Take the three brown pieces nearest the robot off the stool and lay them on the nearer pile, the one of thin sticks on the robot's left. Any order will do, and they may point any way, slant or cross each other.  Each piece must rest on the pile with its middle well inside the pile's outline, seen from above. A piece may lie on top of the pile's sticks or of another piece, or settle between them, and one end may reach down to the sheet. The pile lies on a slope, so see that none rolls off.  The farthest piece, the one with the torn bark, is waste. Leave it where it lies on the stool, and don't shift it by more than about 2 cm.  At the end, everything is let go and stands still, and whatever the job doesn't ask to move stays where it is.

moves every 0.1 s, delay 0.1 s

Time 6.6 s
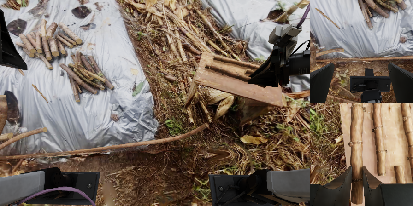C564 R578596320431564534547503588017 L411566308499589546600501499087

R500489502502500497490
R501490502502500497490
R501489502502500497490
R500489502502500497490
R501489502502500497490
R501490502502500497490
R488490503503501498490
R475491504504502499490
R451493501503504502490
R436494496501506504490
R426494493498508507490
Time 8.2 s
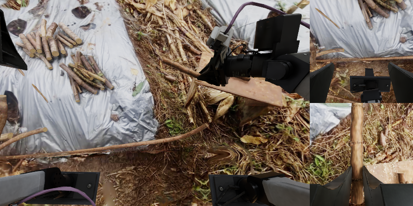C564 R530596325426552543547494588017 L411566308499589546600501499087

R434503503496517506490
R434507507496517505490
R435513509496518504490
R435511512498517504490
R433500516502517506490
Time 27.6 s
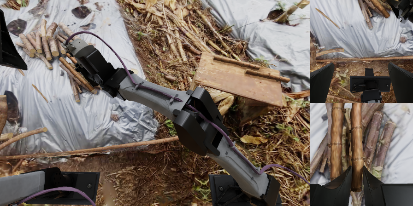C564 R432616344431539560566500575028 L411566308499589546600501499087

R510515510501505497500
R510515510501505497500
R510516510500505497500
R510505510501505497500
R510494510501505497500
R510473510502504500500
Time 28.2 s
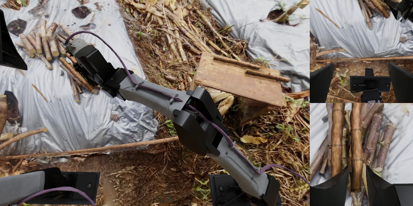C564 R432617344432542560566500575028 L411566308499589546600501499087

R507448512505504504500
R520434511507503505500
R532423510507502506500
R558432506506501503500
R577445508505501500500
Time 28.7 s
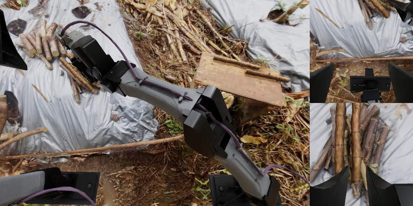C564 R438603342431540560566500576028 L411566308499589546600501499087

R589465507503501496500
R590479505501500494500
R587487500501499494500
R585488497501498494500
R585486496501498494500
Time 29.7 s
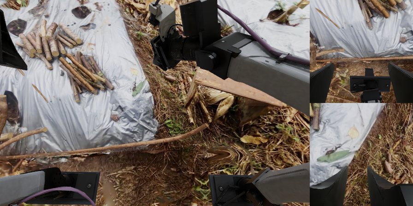C564 R508591340439555557566497575032 L411566308499589546600501499087

R582492493502495493500
R581493491503494493500
R580493491503494493500
R579493491503493493500
R578491493504493493500
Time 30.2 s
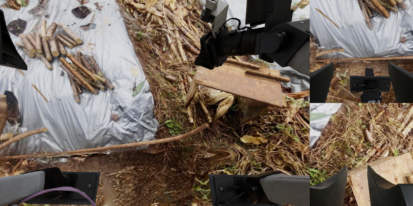C564 R543592336444564552566498575032 L411566308499589546600501499087

R577485497506492493500
R576479501509492493505
R577484503509492493505
R578493504507491492500
R580497503505491491500
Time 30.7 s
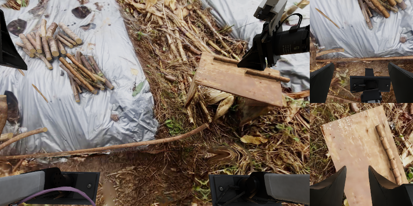C564 R576587332447570548565497576036 L411566308499589546600501499087

R580496504506491491500
R581494505507491490500
R574504505508488490500
R567515505507486491500
R545528503506482493500
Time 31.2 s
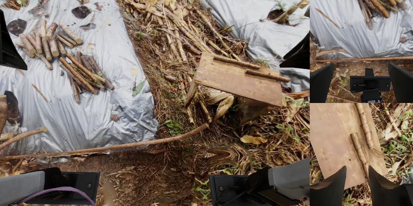C564 R607587330449574544559493580036 L411566308499589546600501499087

R529535504506481495500
R515529502506483496500
R510522501505487497500
R507514499503492499500
R506512498501496500500
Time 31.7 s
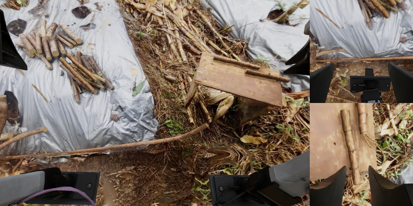C564 R613595331445575538543486589036 L411566308499589546600501499087

R505510497
R505509497
R505508497
R505508497
R505509497
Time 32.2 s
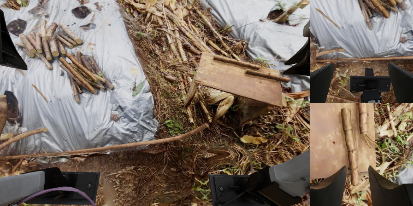C564 R613596331445575538541485590036 L411566308499589546600501499087

R505508497
R505509497
R505508497
R505508497
R505508497
R505508497
R508521494499497502500
R510534491498493503500
R507540492498490503500
R503538495499488502500
R500530497501490500500
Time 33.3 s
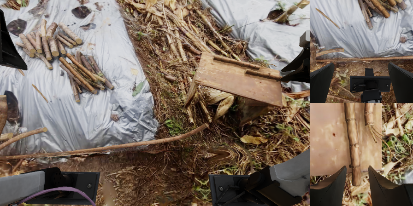C564 R615606329441574532536488593036 L411566308499589546600501499087

R499526497501494500500
R499519497500497500500
R500519496498497499500
R501519496497497498463
R501520496496496497463
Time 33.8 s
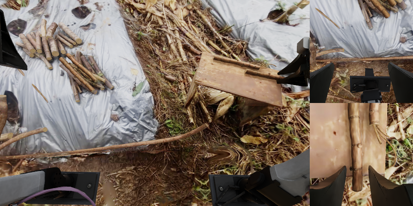C564 R615608329438571534534486593018 L411566308499589546600501499087

R501518496496497497482
R501518496496497497483
R501518496496497497483
R501507494496497497490
R500495492496497497490
R499479496497502497490
R498463502499508496490
R495459507501511496490
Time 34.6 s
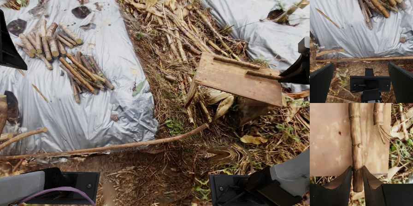C564 R615605328439572533535488593018 L411566308499589546600501499087

R488457507500511496490
R489463505501508496490
R493471502502505496490
R498480499502503496490
R499484499502501496490
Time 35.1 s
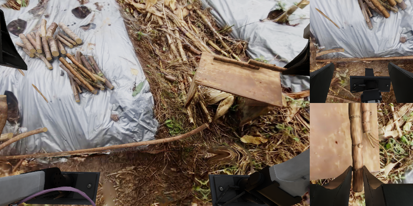C564 R613598330442573536544491590018 L411566308499589546600501499087

R499484500503501496490
R499484500503501496490
R499485500503500496490
R499485500503500496490
R499485500503500496490
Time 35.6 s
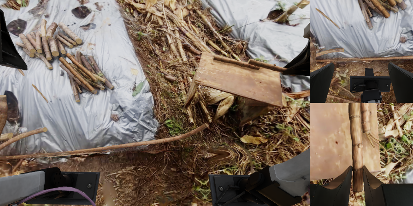C564 R613598330442573536544491589018 L411566308499589546600501499087

R499485500504500496490
R499485500503500496490
R499485499503500496490
R499485500503500496490
R484485500504501497490
R470485500504502498490
R446485497503503501490
R430484495502504504490
R419486493501506507490
R414487492500507509490
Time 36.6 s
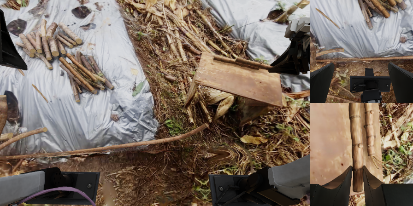C564 R595597333444572541544483588018 L411566308499589546600501499087

R412489490498509510490
R413491489496510511490
R416494488495511511490
R420497488494512510490
R423499488494513509490
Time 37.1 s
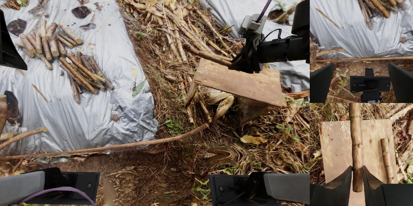C564 R557595335438563546547483586018 L411566308499589546600501499087

R425499489494514508490
R427498491494514508490
R429498493495515507490
R430498496497515507490
R430502498497515506490
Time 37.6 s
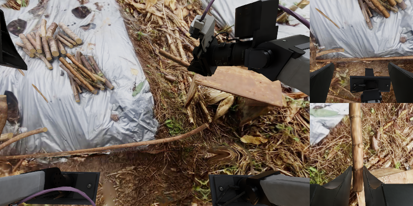C564 R522592333434556550553488584018 L411566308499589546600501499087

R431509501496515505490
R431509504496516505490
R429498509500516506490
R427487512503515508490
R427485512504515508490
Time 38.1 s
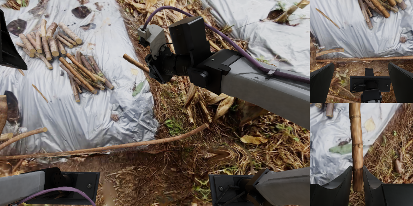C564 R489599331434555552559495581018 L411566308499589546600501499087

R427487512504515508490
R426488511504514508490
R425487511505514509490
R426489511505514509490
R428492511505513509490
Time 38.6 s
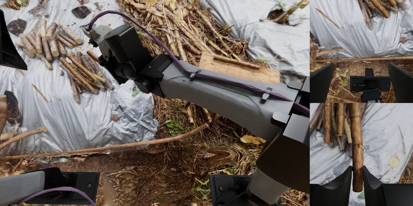C564 R455599333435548559565497576018 L411566308499589546600501499087

R436502513503512507490
R444511514503511505490
R458515515502509504490
R467515513502508503490
R478507510503507503490
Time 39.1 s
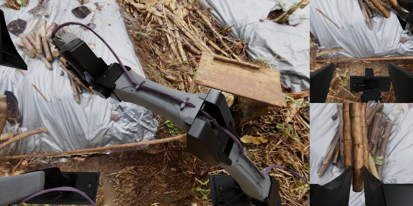C564 R432609337437546563570498572018 L411566308499589546600501499087

R484498508503506504490
R491491504503505504490
R495487503503505504490
R497487502503504503490
R497487502503504503490
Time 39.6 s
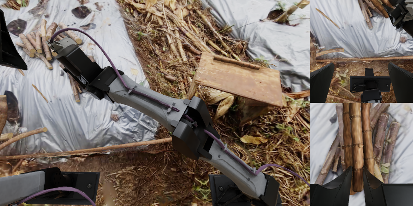C564 R429611339437545564571499571018 L411566308499589546600501499087

R497489501503504503490
R498491501502504502490
R498492501502504502490
R498492501502504502490
R498492501502504502490
